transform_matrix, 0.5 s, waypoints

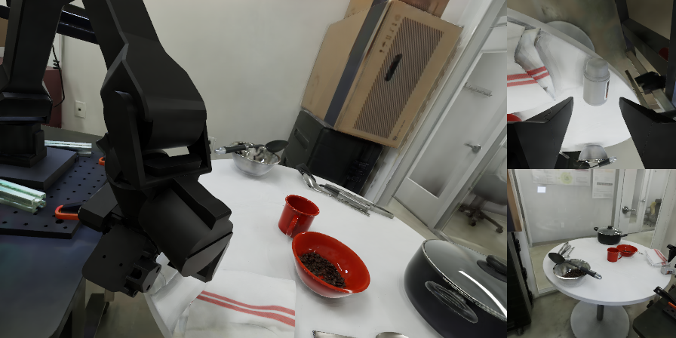R 284 -216 74, 20 38 -91, -88 47 1, 55. Camera 273 -514 359, 31 87 -37, 93 -21 29
matrix: -0.431 -0.880 0.198 0.284 -0.796 0.474 0.377 -0.216 -0.425 0.005 -0.905 0.074; gripper: 0.055

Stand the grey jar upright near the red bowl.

matrix: -0.431 -0.880 0.198 0.289 -0.796 0.474 0.376 -0.209 -0.425 0.005 -0.905 0.027; gripper: 0.066
